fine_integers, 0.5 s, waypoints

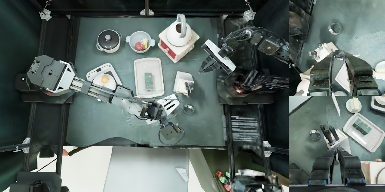R 12 -229 226, -35 47 -81, 72 69 9, 0. L -144 -106 208, 7 -54 -84, -47 72 -51, 12. Camera -230 1 946, 18 1 -98, 1 -100 -1
1159,-22928,22585,-9788,-23834,-4291,0,-14411,-10624,20836,7502,-28484,8727,1245

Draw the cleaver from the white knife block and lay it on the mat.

1572,-22623,23428,-9885,-23677,-4645,0,-16849,-8514,13716,3953,-30932,3657,676
